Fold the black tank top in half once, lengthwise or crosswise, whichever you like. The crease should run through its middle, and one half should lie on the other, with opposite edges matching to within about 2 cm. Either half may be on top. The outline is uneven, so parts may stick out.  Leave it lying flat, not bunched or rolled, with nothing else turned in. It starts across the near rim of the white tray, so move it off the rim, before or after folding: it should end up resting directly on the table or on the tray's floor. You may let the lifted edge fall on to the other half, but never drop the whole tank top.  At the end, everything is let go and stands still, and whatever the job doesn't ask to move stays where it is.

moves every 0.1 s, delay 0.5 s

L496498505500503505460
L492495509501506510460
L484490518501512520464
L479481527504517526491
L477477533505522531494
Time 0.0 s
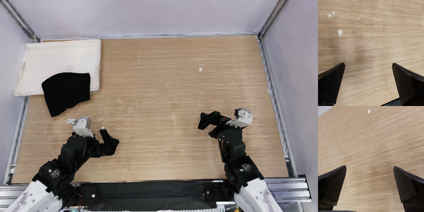C567 R548700320500535594590540485093 L443711300532562572592460494093

L476480532505526534500
L474482531504528535500
L472485532504528536500
L471487532504527537500
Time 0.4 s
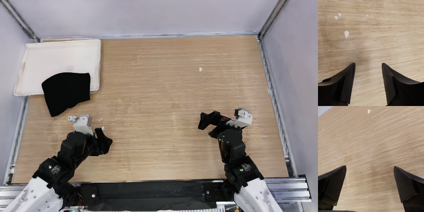C567 R548700320500535594590540485093 L440712302527567569595470491049

L471488533504527537500
L469489534504526537500
L465489537504525538500
L468489534504522534500
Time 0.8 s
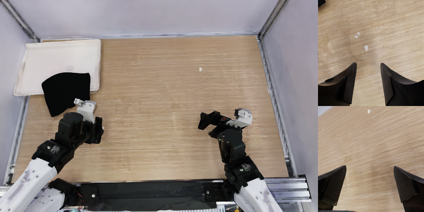C567 R548700320500535594590540485093 L432707312519574565596500472046

L472489531505519531500
L479488525505515523500
L484487522506511517500
L490486519506506510500
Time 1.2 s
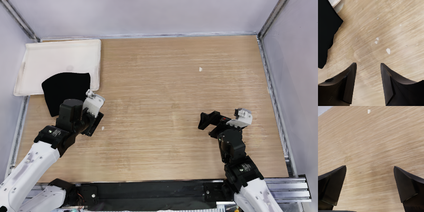C567 R548700320500535594590540485093 L425707321510578561581529450046

L494485517506503506500
L496486515506501504500
L497486514506501502500
L498487513505500502500
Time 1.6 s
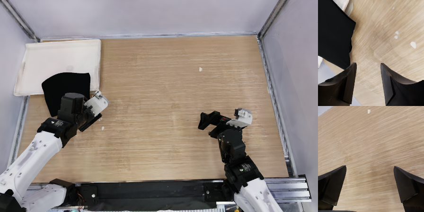C567 R548700320500535594590540485093 L417708326500581559561547436046

L498488512505500501500
L498490511504500501500
L498494507503500500500
L499497503
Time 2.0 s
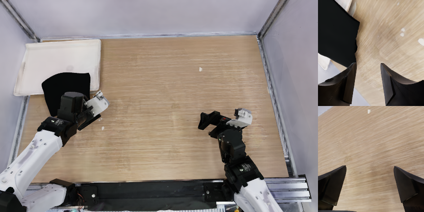C567 R548700320500535594590540485093 L416707327498580560555551434046

hold
hold
hold
hold
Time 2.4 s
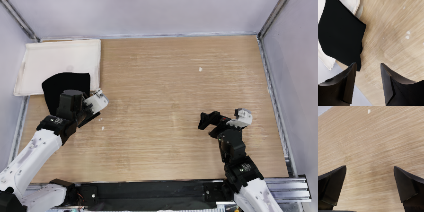C567 R548700320500535594590540485093 L416705330498578562554553435046

hold
L490511505502501504500
L480520510504503509500
L474528513504504512500
L469536511504505514500
L472533512504506514500
L474526513506507513500
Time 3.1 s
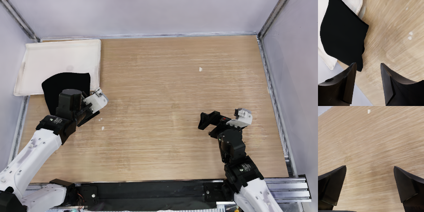C567 R548700320500535594590540485093 L415704330497577563554554436046

L481518512506506511500
L488515512505505507500
L495514511504504504500
L497515509502502502500
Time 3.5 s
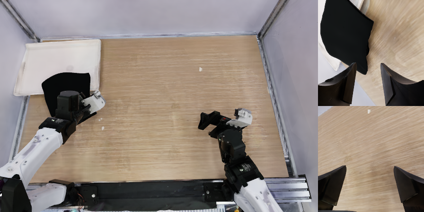C567 R548700320500535594590540485093 L408712334491575566547561436046

L499516505
L499514502
L499511500
L499510500
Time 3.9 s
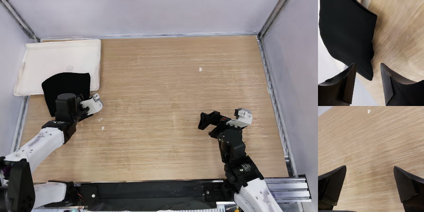C567 R548700320500535594590540485093 L402717339487571569538568437046

L499511501
L500513502
L500510501499501499460
L500506500500501499460
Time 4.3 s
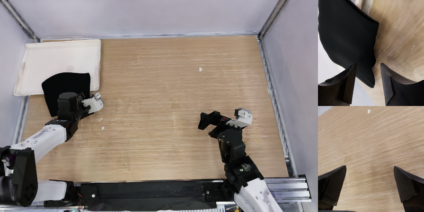C567 R548700320500535594590540485093 L401720342487570570536569438046

L500503499500501499464
L501507495498501499487
L501507495498501498487
L501507495498501498487
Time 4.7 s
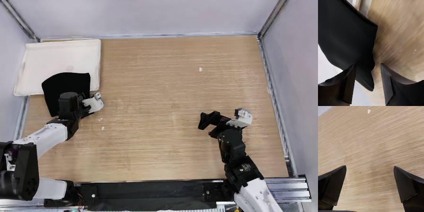C567 R548700320500535594590540485093 L400722343486570570536570438041

L502507495
L502507495
L502506495
L502506495
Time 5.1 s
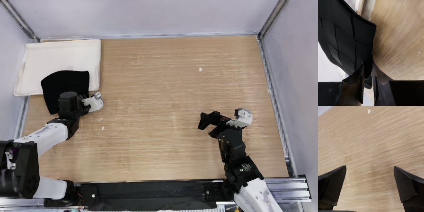C567 R548700320500535594590540485093 L400722344486569571535571439013

L502506495
L502506495
L502506495
L502506495497501500490
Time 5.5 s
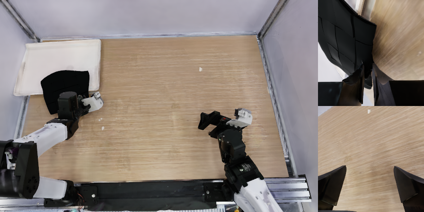C567 R548700320500535594590540485093 L400722344486569571536571439013

L501505495497501500490
L501505496497501500490
L501505496
L501505496
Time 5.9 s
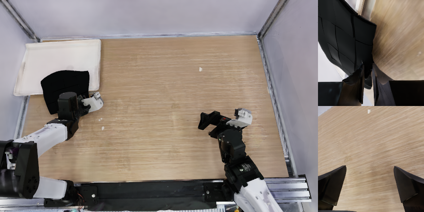C567 R548700320500535594590540485093 L400722344487568572536571439013

L501505496
L501505496
L501504496
L501504496
L501504497
L500504497
L500503497
L500503497
L500494498488499496490
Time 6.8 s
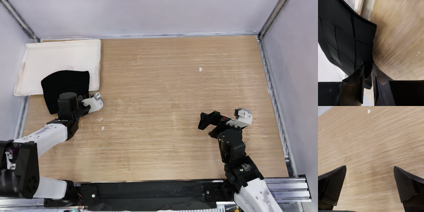C567 R548700320500535594590540485093 L400722344487568572535571439013

L500485500478499493490
L502471498469499490490
L504460497466499489490
L508452491467498489490
L512449485467498490490
L517455474468499491490
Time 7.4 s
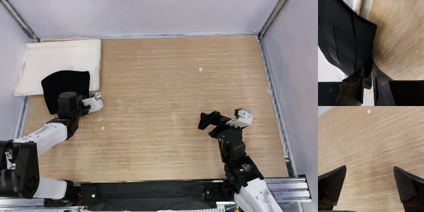C567 R548700320500535594590540485093 L400722343488572568536567435013

L520460468469499492490
L524467461479500496490
L526471459488501499490
L532478458496503501490
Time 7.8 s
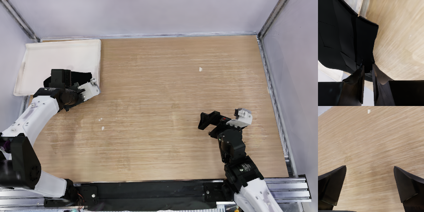C567 R548700320500535594590540485093 L403713344499592538541535416013

L534478464504504501490
L534483471510503501490
L533489477513502501490
L533501484523502502490
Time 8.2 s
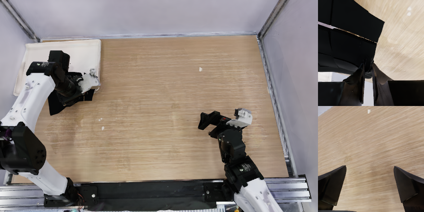C567 R548700320500535594590540485093 L408704336508599509543504410012

L533509491533502504490
L531517502542501505490
L532517515548500504490
L529517531552497502490
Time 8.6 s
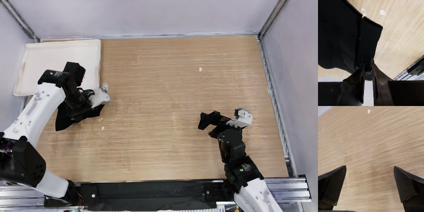C567 R548700320500535594590540485093 L420704318508600496537493407012

L527514540553495500490
L524503546549494497490
L526499546544494493490
L526493543533494491490
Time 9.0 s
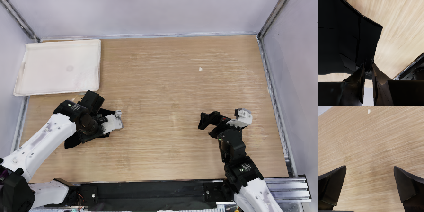C567 R548700320500535594590540485093 L428713301503600505528505404012

L523489536525495490490
L522488531518496488490
L522488527516497488490
L521488525514497489490
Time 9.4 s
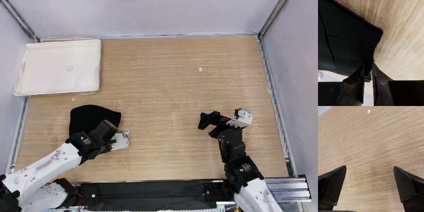C567 R548700320500535594590540485093 L430722299493593537521538410012

L521487524513497489490
L521488523513497489490
L521488523513498489490
L521487523513498489534
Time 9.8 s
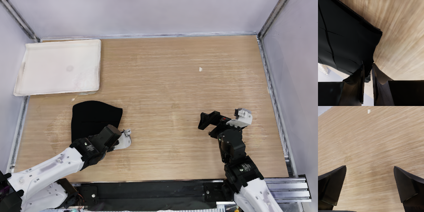C567 R548700320500535594590540485093 L431723303491587549522549416012

L521488523513498489534
L520488522512498489531
L518485523513497491500
L516484522512498492500
L514485519511498493500
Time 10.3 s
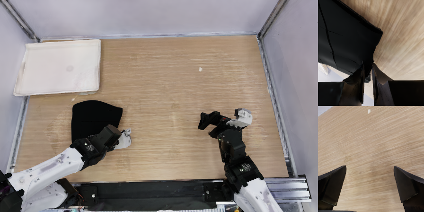C567 R548700320500535594590540485093 L431723304491586550522551417013

L511486517510499495500
L508480512510494496500
L506474506510490497500
L510461502511482496500
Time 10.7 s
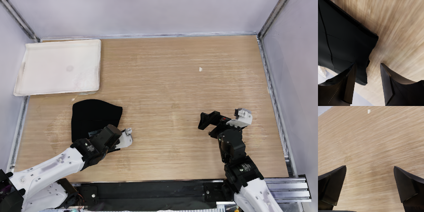C567 R548700320500535594590540485093 L433724305495586551525551418045

L512452497512476496500
L519456497513471496500
L522466496512467498500
L524486498510465500500
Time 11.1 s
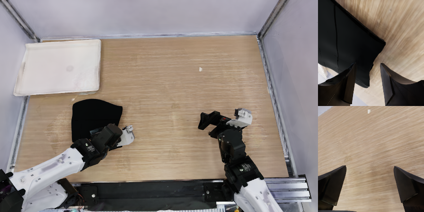C567 R548700320500535594590540485093 L436722308497582557529555422045

L525496500510463501500
L520500501511467500500
L515500501511471500500
L503498499509478501500
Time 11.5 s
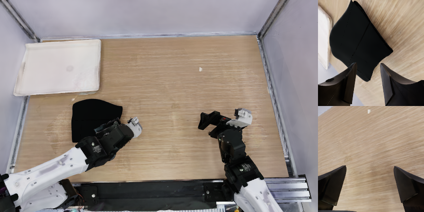C567 R548700320500535594590540485093 L446708309494574567547561436045

L497495499507483502500
L491494498505489504500
L489493498503494505500
L489493498502497506500
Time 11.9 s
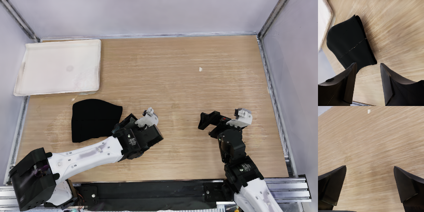C567 R548700320500535594590540485093 L460709311476569568564564458045

L489493499502498507500
L490493500501499507500
L490493500501500507500
L492495500501500506500
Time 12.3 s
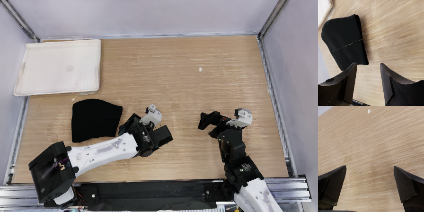C567 R548700320500535594590540485093 L463710311468566567572563472045

L493496500500500505500
L496498500
hold
hold
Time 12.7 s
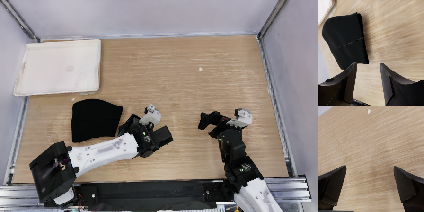C567 R548700320500535594590540485093 L463709310466565568573564475045

hold
hold
hold
L493509502500496504500
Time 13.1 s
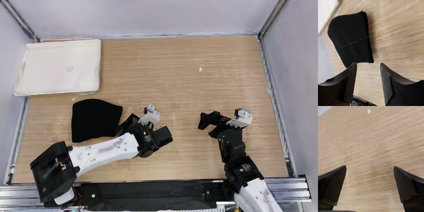C567 R548700320500535594590540485093 L461708310463563568569568475045

L486517504500491508500
L479525505500487512500
L474527504500485514500
L470524505501484514500
L471518506502484513500
L477511504502487510500
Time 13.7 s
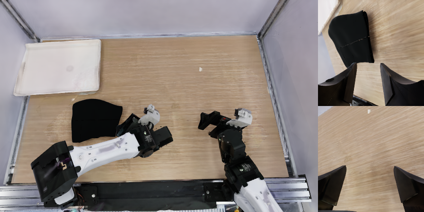C567 R548700320500535594590540485093 L460709310461563567568569476045

L480507506502492506500
L482504506501495503500
L483504507501497501500
L484506507
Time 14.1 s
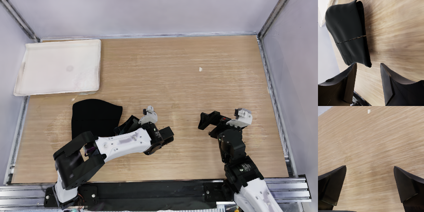C567 R548700320500535594590540485093 L455718311444557561560578482045

L484507505
L488505504
L488507504
L488509504
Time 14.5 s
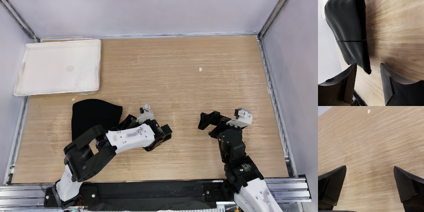C567 R548700320500535594590540485093 L451722313437552557556582487045

L487510504
L489510502498498498460
L492510500498498496460
L493508498497498497466
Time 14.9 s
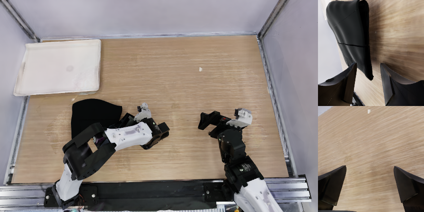C567 R548700320500535594590540485093 L448722315435550558554583489045

L495509496497497495491
L495509496497497495491
L495509496497497495491
L495509496497497495491
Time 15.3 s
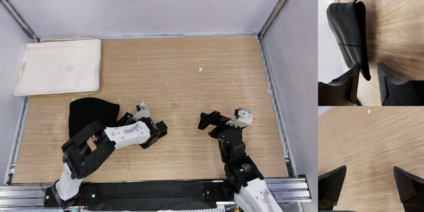C567 R548700320500535594590540485093 L446723317435548559552585489022

L496508496497496495491
L496508496497496495491
L496508495497496495491
L497508495497496495491
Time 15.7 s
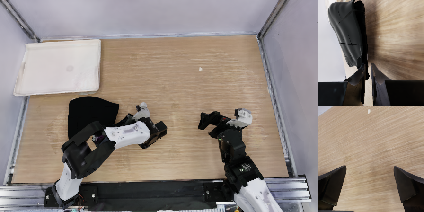C567 R548700320500535594590540485093 L446723317435547560551585489009

L497508495497496495491
L497508495497496495491
L498508495497497495491
L498508495497497495491
L498508495497497495491
L503504495497493495491
L508500495497489495491
L507495496497489489491
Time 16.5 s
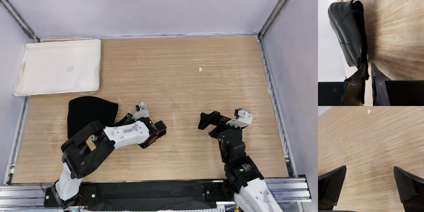C567 R548700320500535594590540485093 L445723318435547559551585489009

L503491495498492486491
L494482492498495479491
L492472492499497470491
L491463494501499465491
L493460498502501463491
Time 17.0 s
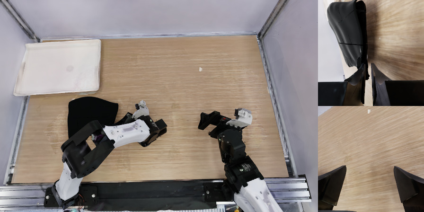C567 R548700320500535594590540485093 L447722318434549557555583491009

L492464499502503464491
L490468499501504466491
L488471499500505466491
L488471499501506466491
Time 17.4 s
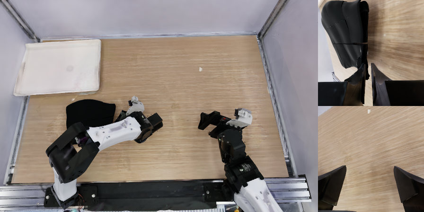C567 R548700320500535594590540485093 L445718316442562552571570496009

L487474498502507465491
L488476498503508465491
L488479498503509465491
L490481499504510464491
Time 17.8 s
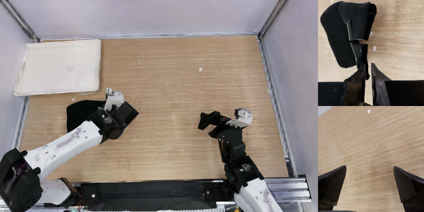C567 R548700320500535594590540485093 L439705315466577554592540502009

L491486499505511463491
L493489499506512462491
L494492500508513462491
L496493501510514461491
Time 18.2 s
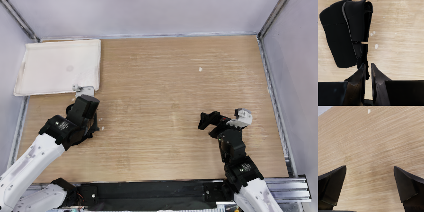C567 R548700320500535594590540485093 L430698315488582556599510506009

L497497502513515461491
L497500502514515461491
L497505503515514461491
L496506503517513461491
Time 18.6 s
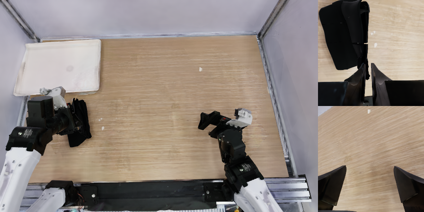C567 R548700320500535594590540485093 L418695313516580558595472513009

L495509503518511462491
L494511502519509462491
L497509501518507465491
L497506501517505470491
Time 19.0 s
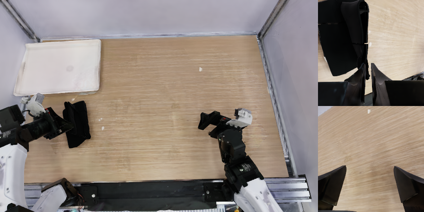C567 R548700320500535594590540485093 L410699312542567561578439514009

L498499502515503479491
L498497502513502487491
L500493502511501494492
L500491503509500498491
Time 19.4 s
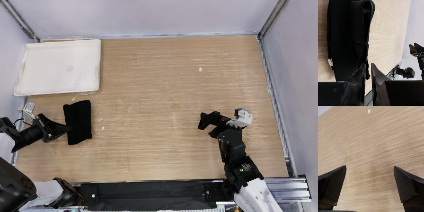C567 R548700320500535594590540485093 L405708312565543563550414507009

L500491503507499499491
L500491503505499499491
L499491504504499498491
L499491504504498497492
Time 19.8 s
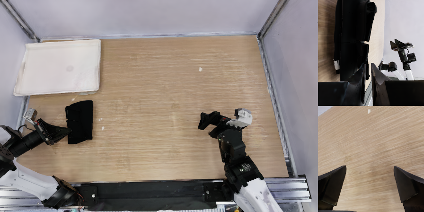C567 R548700320500535594590540485093 L404711312575521563528404499009

L499492504503498497491
L500493504502498497491
L499494504501498497491
L499496503501498498492
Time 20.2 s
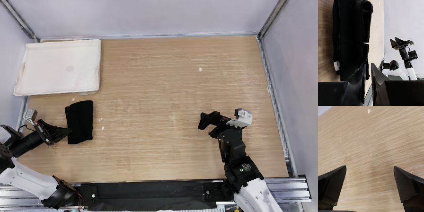C567 R548700320500535594590540485093 L404711311575519563529404495009

L499497502
hold
hold
hold
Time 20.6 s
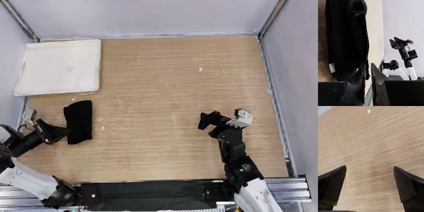C567 R548700320500535594590540485093 L404710312575517563528404493009

hold
hold
L500501500500500500519
L500501500500500500519
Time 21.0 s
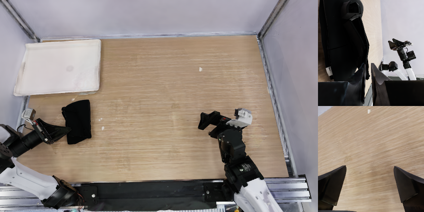C567 R548700320500535594590540485093 L404709312575516565527404492009

L500501500500500500518
hold
hold
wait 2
L493499498
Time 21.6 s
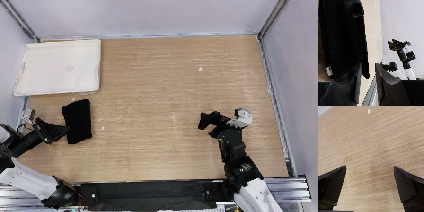C567 R548700320500535594590540485093 L404709312574515565527404492026

L485497498
L479487497499501507519
L480477496498502515519
L489465493497504522532
L495456493496504527520
